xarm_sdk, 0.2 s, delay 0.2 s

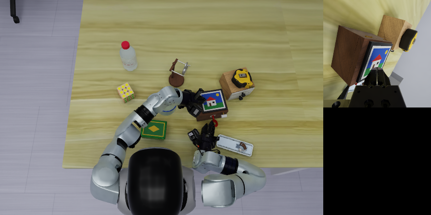R 248 -174 63, 93 -22 -30, -15 51 -85, 25. L 330 -150 102, 20 -79 -58, 45 -45 77, 0. Camera -32 7 975, 35 0 -94, 4 -100 2
right.set_servo_cartesian([248.3, -173.9, 62.6, -109.3, 26.2, -112.3])
right.set_gripper_position(267)
left.set_servo_cartesian([329.6, -150.1, 101.9, 126.9, 15.6, 25.3])
left.set_gripper_position(0)

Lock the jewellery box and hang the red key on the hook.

right.set_servo_cartesian([249.2, -171.1, 62.1, -108.4, 25.2, -111.0])
right.set_gripper_position(251)
left.set_servo_cartesian([330.0, -149.8, 102.8, 126.4, 16.1, 25.6])
